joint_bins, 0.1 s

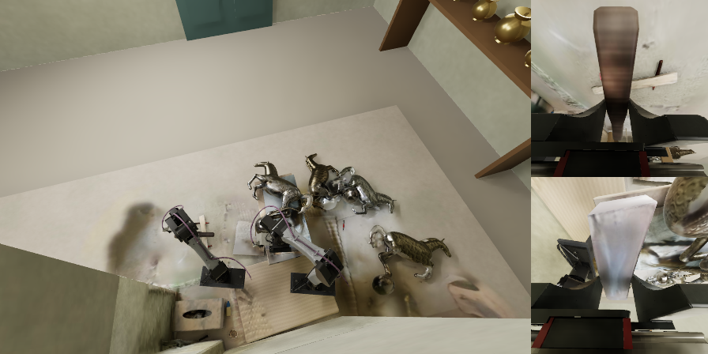R joints 51 86 70 -78 -2 -46, 148 -79 381, -7 -3 -100, 99 12 -7, 54. L joints 46 133 66 -20 -7 -45, 239 471 112, -6 12 -99, 100 2 -5, 42. Camera -163 3 1672, 47 3 -88, 7 -100 0

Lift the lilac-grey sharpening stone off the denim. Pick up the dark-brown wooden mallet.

135 135 138 124 128 135 41 128 124 130 122 129 136 0
